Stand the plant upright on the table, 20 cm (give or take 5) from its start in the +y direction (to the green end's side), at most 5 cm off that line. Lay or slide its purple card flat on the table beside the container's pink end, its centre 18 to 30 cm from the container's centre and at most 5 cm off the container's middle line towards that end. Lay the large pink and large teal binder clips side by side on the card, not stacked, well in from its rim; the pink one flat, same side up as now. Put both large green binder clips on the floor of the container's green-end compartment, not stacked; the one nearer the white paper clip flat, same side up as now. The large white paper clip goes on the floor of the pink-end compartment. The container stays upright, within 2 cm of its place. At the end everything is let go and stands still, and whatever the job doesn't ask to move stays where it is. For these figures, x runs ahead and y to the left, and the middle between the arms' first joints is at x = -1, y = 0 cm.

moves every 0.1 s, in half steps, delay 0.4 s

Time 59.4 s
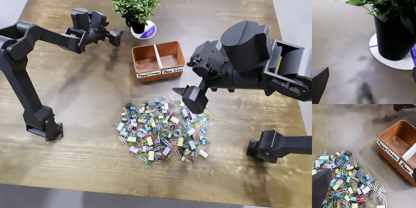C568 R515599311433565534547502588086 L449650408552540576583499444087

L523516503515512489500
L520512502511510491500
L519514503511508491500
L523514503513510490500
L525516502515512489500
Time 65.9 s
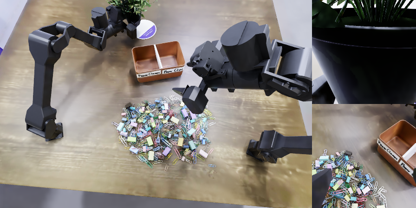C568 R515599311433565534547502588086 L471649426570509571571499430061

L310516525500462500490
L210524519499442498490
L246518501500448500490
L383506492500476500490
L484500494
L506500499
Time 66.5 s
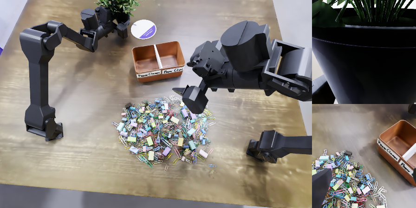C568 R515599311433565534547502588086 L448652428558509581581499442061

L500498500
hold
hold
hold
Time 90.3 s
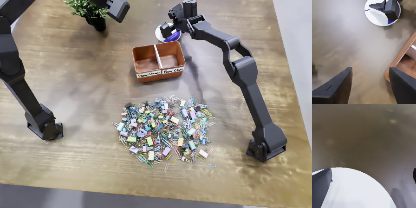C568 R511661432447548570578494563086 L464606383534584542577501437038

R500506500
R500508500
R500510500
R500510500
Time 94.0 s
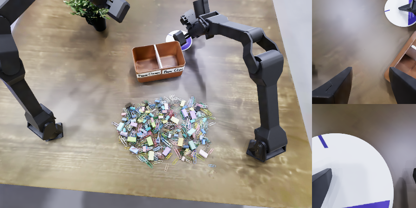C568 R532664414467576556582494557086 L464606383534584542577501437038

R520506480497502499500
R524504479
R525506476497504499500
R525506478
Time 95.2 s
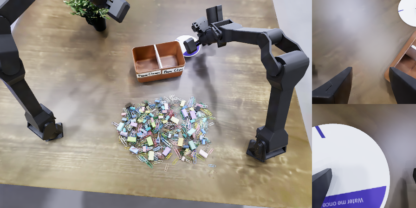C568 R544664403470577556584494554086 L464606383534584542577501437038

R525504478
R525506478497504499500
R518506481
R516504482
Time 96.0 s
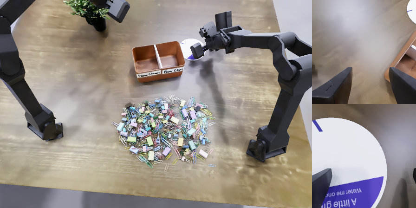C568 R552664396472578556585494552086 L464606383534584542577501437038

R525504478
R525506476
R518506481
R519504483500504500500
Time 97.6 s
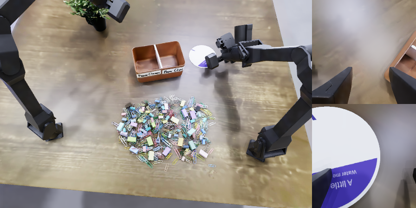C568 R568664382476578558589494545086 L464606383534584542577501437038

R511488486
R503468492
R485454500493488494491
R467450504488478492491
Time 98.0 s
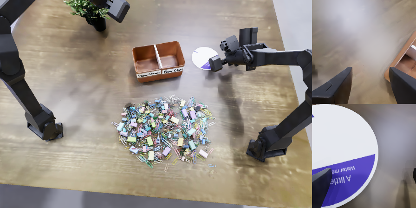C568 R572664378478578559590494542086 L464606383534584542577501437038

R460452502483472490490
R461454501483472492492
R461454500482472493487
R461456500481472491494
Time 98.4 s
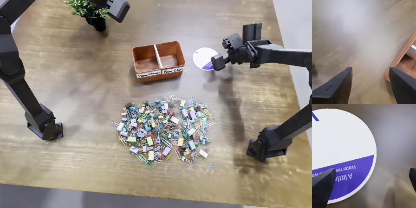C568 R572659377478581554589493546076 L464606383534584542577501437038

R461456500481472491478
R461456500483472490487
R461458500483472492492
R463460501483474492509
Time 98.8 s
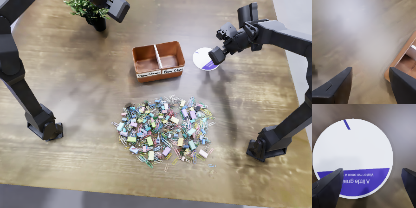C568 R564650376474589538577495563057 L464606383534584542577501437038

R478476501489486496500
R494490501
hold
hold
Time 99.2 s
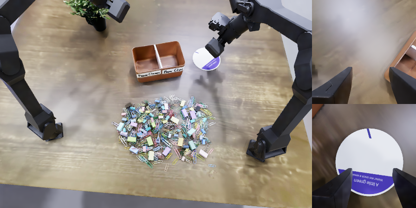C568 R556642376474594522564500577040 L464606383534584542577501437038

hold
hold
hold
hold
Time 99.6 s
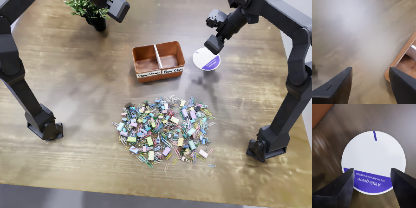C568 R555640376475595517560502580038 L464606383534584542577501437038

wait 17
R493502494499498498500
R473502477499492498500
R449506452497486497500
R428510429496478495500
R413512405494472492500
R407512381493468490500
R412516362493464490500
R420518345493460488500
R434520332494458487500
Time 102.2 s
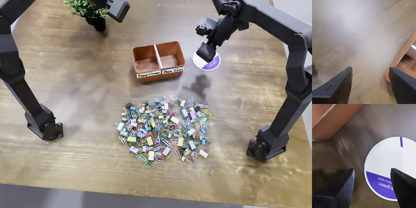C568 R543641365475596512550502586038 L464606383534584542577501437038

R454522328496458486500
R474524330498458486500
R493522337500458485500
R509522350503458486500
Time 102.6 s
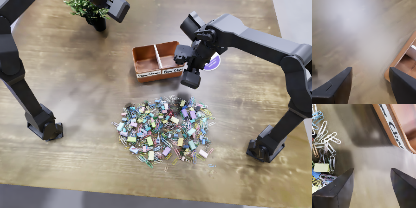C568 R527644335481598502526503596038 L464606383534584542577501437038

R523522366503460488500
R532522384503464488500
R536518406504470489500
R534514428503476492500
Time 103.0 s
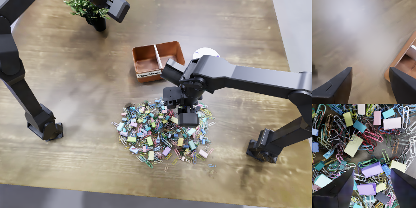C568 R523648301491600496497503600038 L464606383534584542577501437038

R529512451502482495500
R519508472501490497500
R509502490
hold
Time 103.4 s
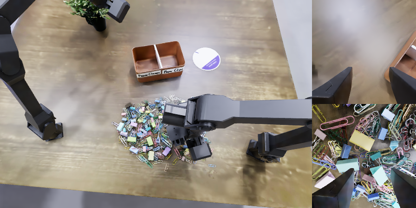C568 R528652280498600497475502597038 L464606383534584542577501437038

hold
hold
hold
hold
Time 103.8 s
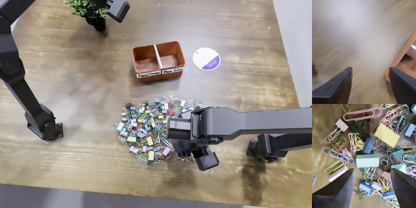C568 R533653274501600498467502594038 L464606383534584542577501437038

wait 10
R501512497500496500500
R505524496500492500500
R507530495502490499500
R505528496502492499500
R503528497
R502530499
R502528499
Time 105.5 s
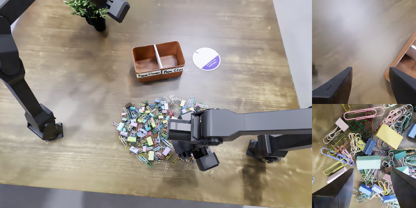C568 R533656273500600498465502594038 L464606383534584542577501437038

R502520499
R500516500
R501508502500500500485
R503504501500500500485
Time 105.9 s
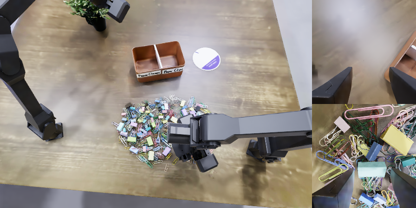C568 R534661273500600499462501593038 L464606383534584542577501437038

R502502499500500500493
R502502499499498498495
R500502500499500498495
R500502500500500500495
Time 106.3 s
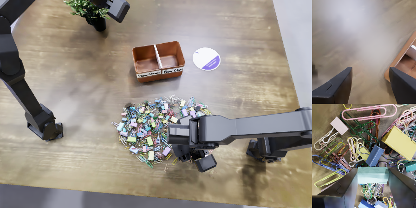C568 R534664273500600499462501593030 L464606383534584542577501437038

R500488500500500500505
R499474498
R496454500
R498444501
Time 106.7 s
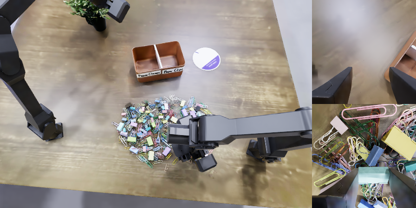C568 R534664273500600499462501592029 L464606383534584542577501437038

R507434525500508504500
R512426552501516506500
R514432562501518506500
R515442559502518506500
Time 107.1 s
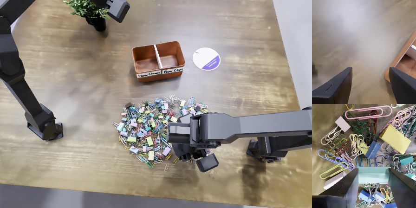C568 R534659273501600499462501592029 L464606383534584542577501437038

R509470535502510504500
R503488512
hold
hold
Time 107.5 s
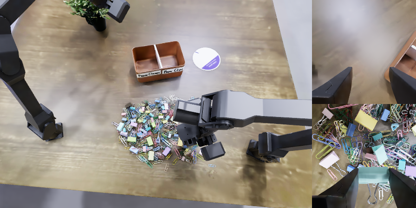C568 R535644282497600500472499596029 L464606383534584542577501437038

hold
R496500506
R484494524501502502500
R471486554501506502500
R461482587503508501500
R459482616503508503500
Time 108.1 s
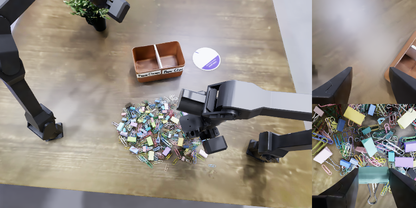C568 R536641285495600500475498597029 L464606383534584542577501437038

R464484644503510503500
R477488667505512502500
R497494684507512501500
R523502695507512501500
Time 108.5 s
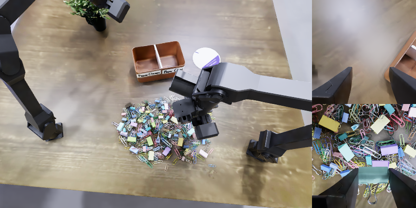C568 R530639298494600501479497598029 L464606383534584542577501437038

R549510694506512499500
R571518685506512499500
R588522667506512498500
R593526643504510498500
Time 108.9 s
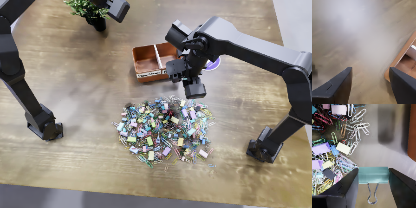C568 R526638332493600505487494599029 L464606383534584542577501437038

R588524612504508498500
R572520580504506498500
R544512546
R517504519
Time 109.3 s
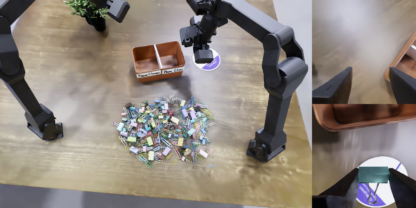C568 R541642368494599510495490599029 L464606383534584542577501437038

R502502504
hold
hold
hold
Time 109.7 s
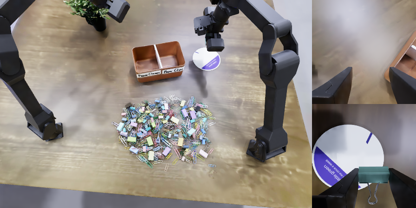C568 R553645382496599512499488599029 L464606383534584542577501437038

hold
hold
hold
hold
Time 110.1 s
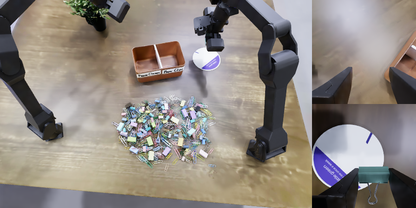C568 R553646382496599511499488599029 L464606383534584542577501437038

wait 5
R502512499497500499500
R502524499495500498500
R502530499492500497500
R502526499492500497500
R500524500493500499500
R500528500493500499500
R500532500492500497500
R501530497492500497500
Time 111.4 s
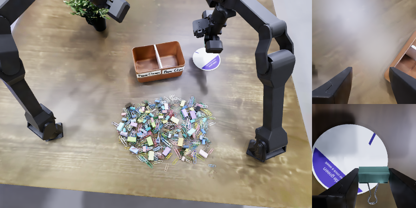C568 R553650382497600508499492600029 L464606383534584542577501437038

R502530499494502496500
R502522499495500498500
R500524500
R501526502
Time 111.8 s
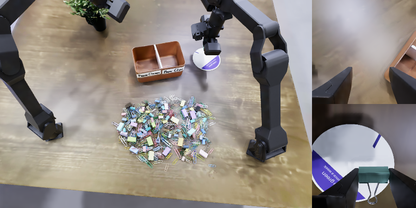C568 R553655382498600503499497600029 L464606383534584542577501437038

R502530499
R501522502
R501516502
R501508502499502498514
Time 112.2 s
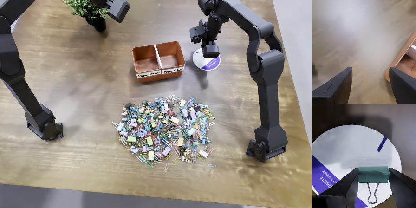C568 R553660382499600500498500600029 L464606383534584542577501437038

R502504499499502498511
R500500500500500500507
hold
hold
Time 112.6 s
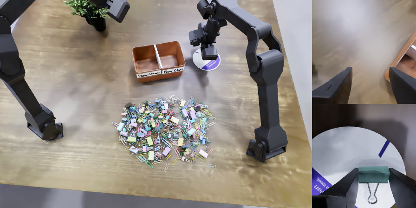C568 R553664382499600500498500600030 L464606383534584542577501437038

hold
R500476500
R500454500
R499438477502494499500
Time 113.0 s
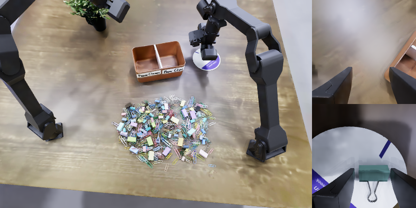C568 R553664382500600499499501600038 L464606383534584542577501437038

R499436452503486501500
R494436435505480502500
R495438428505478502500
R494446437505482502500
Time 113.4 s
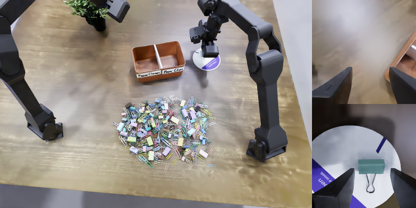C568 R553659381500600500498500600038 L464606383534584542577501437038

R497456447504484500500
R499476472503492501500
R500492491
hold
